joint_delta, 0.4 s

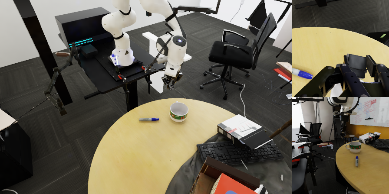R joints 2 18 3 -130 6 139 13, 489 68 187, -18 9 -98, 25 97 4, 37. Camera 1113 -566 916, -59 42 -69, 58 82 0

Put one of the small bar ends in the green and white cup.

R520587472599443549538464
